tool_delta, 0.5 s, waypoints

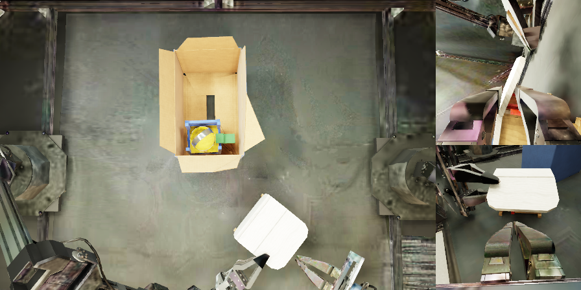R 173 775 -181, -83 28 48, 50 0 86, 0. L 92 751 -167, 83 -6 55, 12 99 -7, 16. Camera 848, -1 99 10, 100 1 0

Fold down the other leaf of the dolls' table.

R500500500 L495500494494500516532
